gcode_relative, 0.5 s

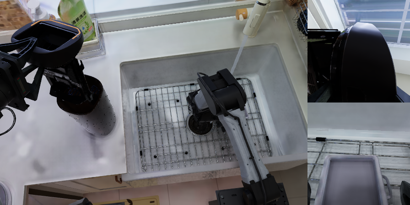R 350 -322 -183, 9 -90 -43, -100 -9 -2, 98. L 287 218 474, 84 -43 -33, 28 -16 95, 51. Camera -1 7 858, 39 1 -92, -11 -99 -6

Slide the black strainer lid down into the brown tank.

T1 G91 G1 X1.1 Y-1.5 Z-9.6 A0.2 B-1.0 C0.7 S98.2
T2 G91 G1 X14.9 Y-6.3 Z-37.7 A1.2 B2.0 C0.1 S10.1
